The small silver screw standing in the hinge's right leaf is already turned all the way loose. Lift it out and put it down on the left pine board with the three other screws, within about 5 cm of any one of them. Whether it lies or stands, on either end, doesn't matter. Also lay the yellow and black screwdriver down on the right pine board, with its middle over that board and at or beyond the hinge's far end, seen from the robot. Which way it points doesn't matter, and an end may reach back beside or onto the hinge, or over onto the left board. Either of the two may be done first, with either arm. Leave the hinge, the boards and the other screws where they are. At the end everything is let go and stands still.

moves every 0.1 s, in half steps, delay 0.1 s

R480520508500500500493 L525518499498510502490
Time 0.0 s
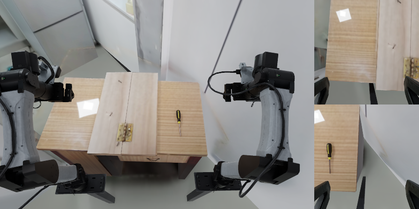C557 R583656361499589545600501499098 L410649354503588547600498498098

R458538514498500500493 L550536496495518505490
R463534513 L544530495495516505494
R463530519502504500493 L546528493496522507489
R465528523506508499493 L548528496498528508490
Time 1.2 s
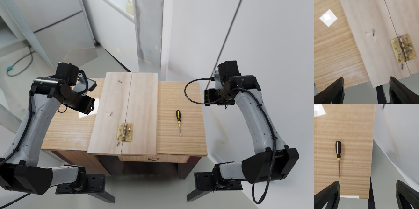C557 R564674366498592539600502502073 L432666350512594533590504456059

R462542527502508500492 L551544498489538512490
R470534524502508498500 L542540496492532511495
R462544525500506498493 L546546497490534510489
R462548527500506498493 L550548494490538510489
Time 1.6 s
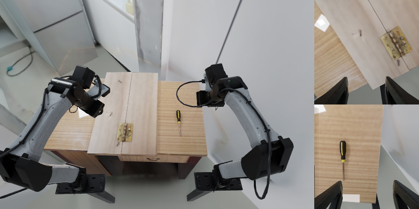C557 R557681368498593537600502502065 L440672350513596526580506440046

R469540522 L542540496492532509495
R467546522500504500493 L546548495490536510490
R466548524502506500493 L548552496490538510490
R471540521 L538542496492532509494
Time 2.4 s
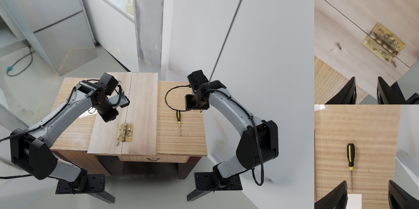C557 R546696373498594534600501501054 L453686349511598513553505416029

R471552523500504500500 L540558492490538510500
R474546517 L533548490490534508500
R474550515 L531550490490534510500
R477546514500504498500 L526544493490532508500
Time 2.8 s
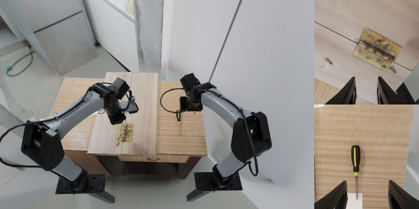C557 R541703375498595533600501501054 L459694348509599508538504408029

R476544516 L524544491490532508500
R481538512 L521538488490528508500
R488532510 L515532489490526508500
R490526508500504498500 L511528488490526508500
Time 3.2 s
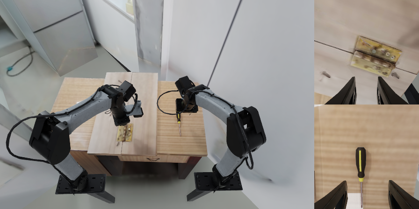C557 R538709376498595532600501501054 L463699349507600504525502403029

R493526507 L508526489490526508500
R493526505 L510520490490524508500
R493524505 L508516491491522506500
R493524503498502498500 L509514494491522506500
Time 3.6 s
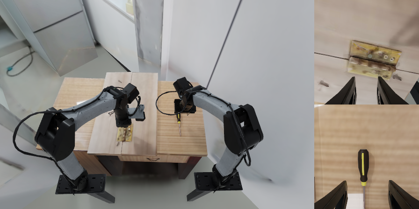C557 R536712377498595532600502500054 L464703348503600500514499401029

R495526503 L509510496493522507500
R496522501 L509506496493518505500
R498516500 L506502493495514503500
R498512498 L502500492495508503500
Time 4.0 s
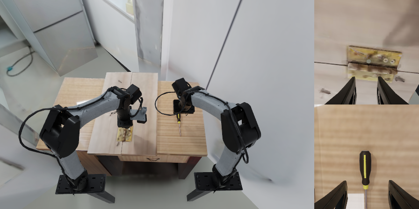C557 R535714378498595532600502500054 L465705348502600497506497400029

R500510498 L501498494495506503500
R503512496 L501498494495504503500
R503512496 L501498494495504503500
R503510496 L501498494495504503500
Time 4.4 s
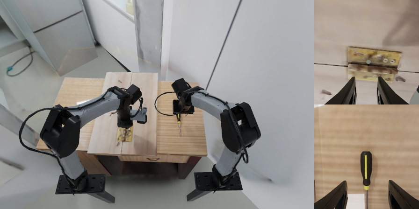C557 R535715378498595532600502500054 L465705348501600497504497400029

R502506500 L498498491495502503500
L496500491
L495500493
L499500496
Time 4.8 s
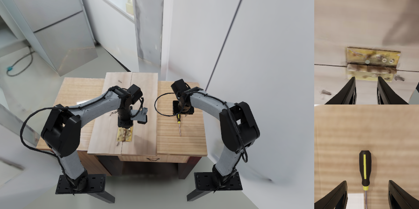C557 R535716377500595531600501499054 L466705348500600496503496400029

hold
hold
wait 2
R497516504 L504510501
R494532509 L506522501
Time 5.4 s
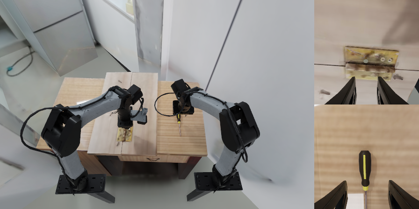C557 R535716377500595531600501499054 L465705347500600495503495400029

R494546511 L508532502
R494550509 L506538501
R496532507 L502534498
R496526509 L500532498
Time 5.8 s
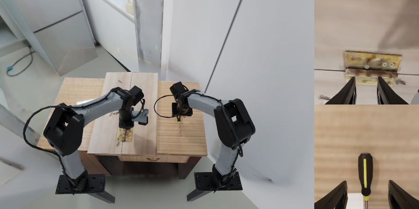C557 R535723378501595530600500499054 L466708348500600495502495400029

R496522509 L500530498
R497526505 L498530498
R500524502 L498528498
R498518502 L498526498
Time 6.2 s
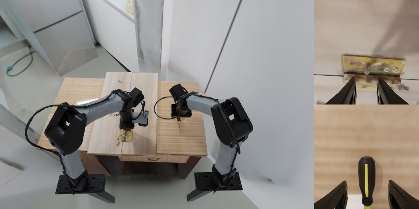C557 R534727379500595531600500499054 L467711348500600495502495400029

R497516504 L498528498
R497518504 L497530495
R500516500 L497526495
R500514500 L497524495
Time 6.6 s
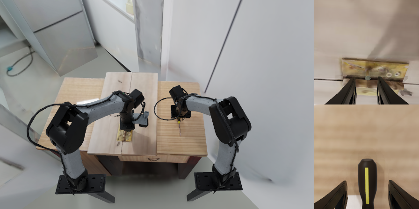C557 R534730379500595531600500499054 L467714348500600496502496400029

R500512500 L499522496
R500510500 L497520495
R500508498 L497518495
R500504498 L497514495
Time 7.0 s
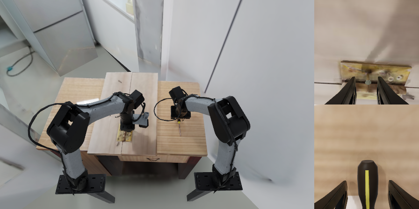C557 R534731379500595531600501499054 L467715348500600496502496400029

L495512495
L495512493
L495512493
L497510495
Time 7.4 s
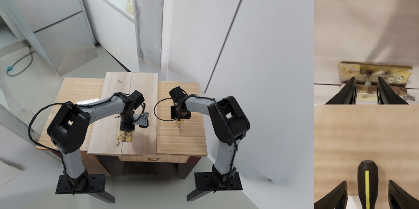C557 R534731379500595532600501499054 L467716348500600496502496400029

L498506498
hold
hold
hold
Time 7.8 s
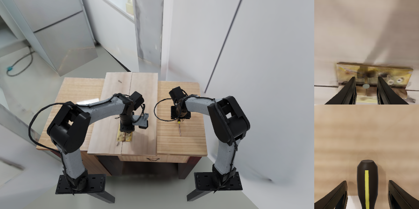C557 R534731379500595531600501499054 L466717347500600496502496400029

hold
hold
R500500500500500500460 L500498500500502500470
R500500500500500500460 L500498500500502500471
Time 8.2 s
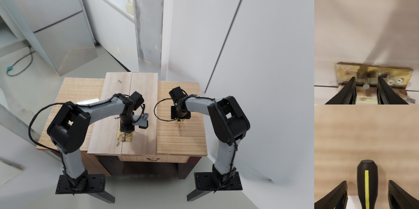C557 R534731379500595531600501499044 L466717347500600496503496400019

R500500500500500500465 L500498500500502500490
R500500500498500500477 L500498500500502500494
R500500500500500500477 L500498500500502500494
R500500500500500500477 L500498500500502500494
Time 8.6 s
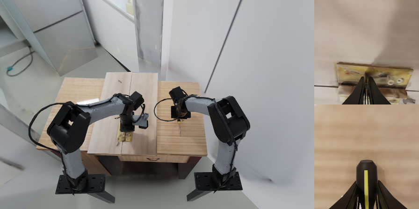C557 R534731379500595531600501499024 L466717347500600496503496400006

R500482500 L500490500
R500464500 L500482500
R500438500 L500464500
R500410502 L502448502
R496400507 L505442505
R494404509507500506490 L503444505
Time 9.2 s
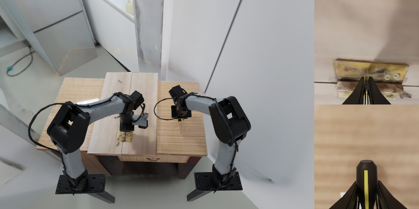C557 R535728378501596528600499499024 L466715347499600494503494400006

R497432505505500503490 L502456502
R500456502 L502464502
R500468502 L504472503
R496466507505500503490 L503472505505502497494
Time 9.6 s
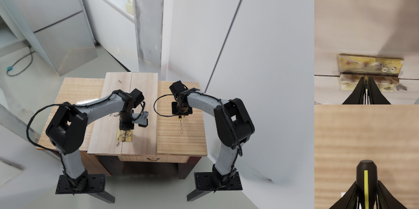C557 R535721378501596528600499499024 L466712347498600493503493400006

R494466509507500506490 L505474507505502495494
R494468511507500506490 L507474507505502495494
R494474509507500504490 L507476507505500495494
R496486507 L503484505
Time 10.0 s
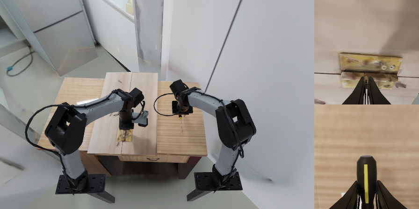C557 R534718379500595530600500499012 L466710347499600494502494400006

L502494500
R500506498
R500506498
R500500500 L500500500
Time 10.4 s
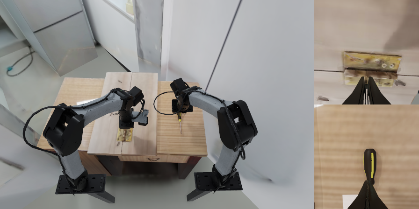C557 R534716380500595532600501499000 L466708347500600495502495400006

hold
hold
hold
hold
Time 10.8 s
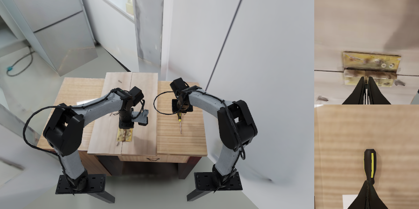C557 R534716380500595532600501499000 L466708347500600495502495400006

hold
R501512504500500500540
R503520507500500500540
R506534511500500500537
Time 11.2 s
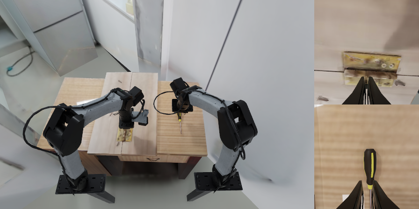C557 R534716380500595532600501499027 L466708347500600495502495400006

R507548516498500500513
R508562512498498500507
R512568509
R511552504
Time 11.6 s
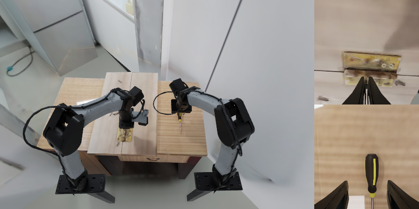C557 R534720382500595532600501499051 L466708347500600495502495400006

R507548504
R505544503
R506548499
R509544496
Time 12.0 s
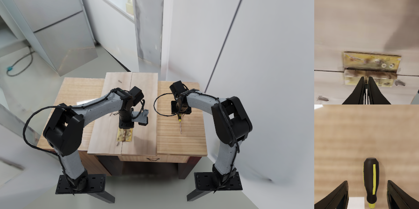C557 R534724383499594533600501499051 L466708347500600495502495400006

R507542495
R507540495
R507542493
R510538492494498499500
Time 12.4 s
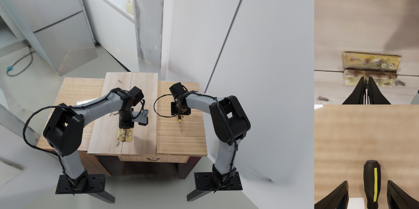C557 R534727383499594534600501499051 L466708347500600495502495400006

R510536492494498499500
R509534494
R509532494
R510530492
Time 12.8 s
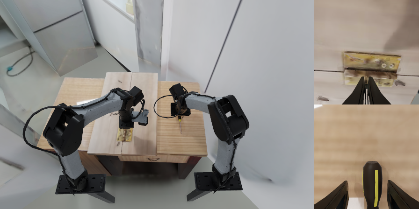C557 R534729383499594533600501499051 L466708347500600495502495400006

R508526491
R510526490
R510526490
R510526490
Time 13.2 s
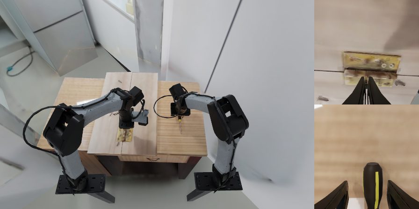C557 R534730384499594533600501499051 L466708347500600495502495400006

R508522489
R503512495
R500504498
R500504498
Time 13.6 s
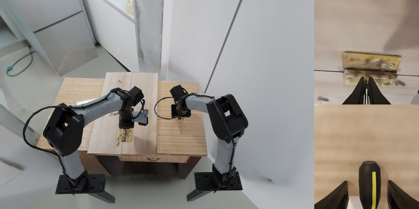C557 R535733383499595531600501500051 L466708347500600495502495400006

R501504496
R503504496
R503504496
R503504496498500500460
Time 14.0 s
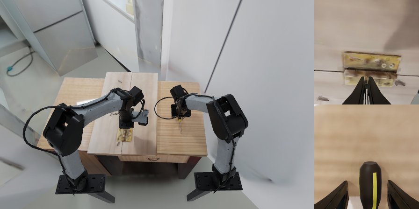C557 R535733383499595532600501500051 L466708347500600495502495400006

R503504496498500500460
R503504495498500500467
R501504494498500500477
R501502494498500500477
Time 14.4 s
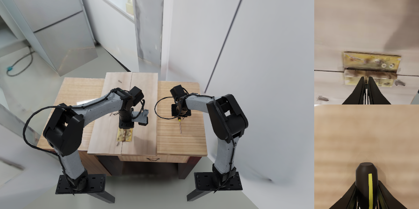C557 R535733383499595532600501500024 L466708347500600495502495400006

R501504494498500500477
R501486494
R501468494
R501440494
R499412496
R498402502
R493400513507500504490
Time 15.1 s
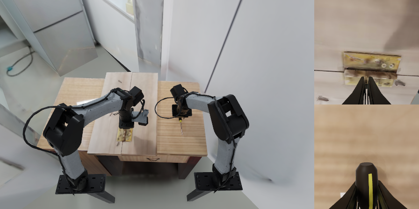C557 R536730381501596528600499500024 L466708347500600495502495400006

R494424511507500504490
R496446507506500501490
R496458507506500501490
R494458511507500504490
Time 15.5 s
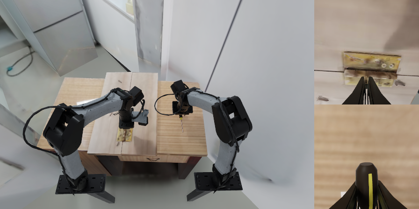C557 R536724380501596527600499500024 L466708347500600495502495400006

R493456515509500504490
R490456516511500504490
R490460516511500504490
R493470513509500504490
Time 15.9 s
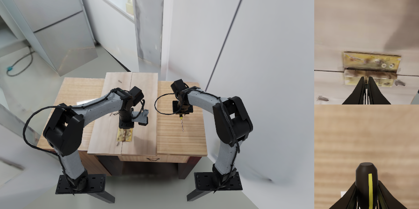C557 R536722381500596528600500500024 L466708347500600495502495400006

R496486507
hold
hold
hold
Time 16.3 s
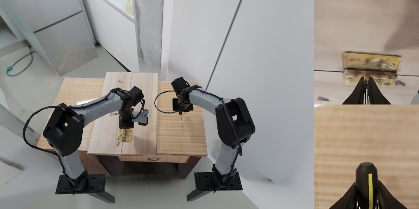C557 R535718382499595531600501500024 L466708347500600495502495400006

hold
R478492499 L488498510
R455482501 L478494520
R432478504 L463490533
R418486501 L448490546
R436506495493506494490 L451494541
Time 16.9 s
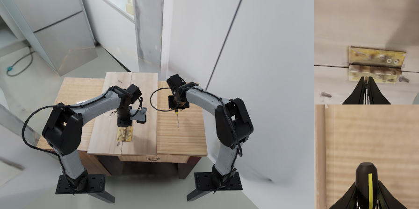C557 R526712384496594535600503502024 L463707350501600496504496400006

R441520490489508492490 L449500538498506502494
R440522492489510492490 L449504538498508502494
R446520495493508493490 L453504537498508502494
R440522494493508493490 L451504541498508502494
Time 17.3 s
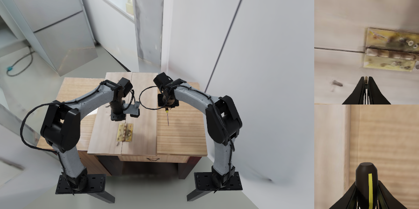C557 R514711385496594533600503503024 L456706357501600496505496400006

R438524493493508493490 L448504542498508502494
R443524498495508493490 L451506537498508502494
R440530496495506493490 L445508540498506502494
R440534494493506493490 L442508543498508502494
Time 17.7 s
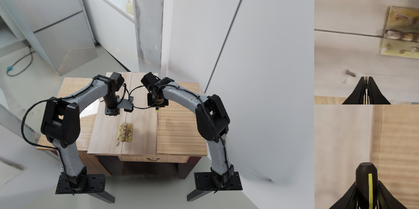C557 R501710385496594533600504502024 L448706365501600496505496400006

R454534497495508493490 L453506537500506500494
R462546494496506491490 L457516532500506500494
R473554492494506491490 L464526525498508502494
R478554497496506491490 L470528526498508500494
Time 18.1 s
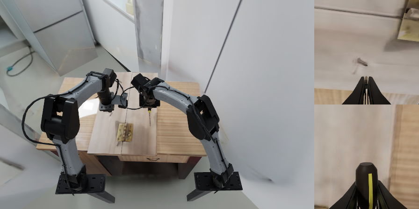C557 R492712385496594533600504502024 L441707370501600495504495400006

R486556499496506491490 L476532526
R493554496498506491490 L484530519
R496550499499506494490 L490528516
R498546502499504494490 L492528511
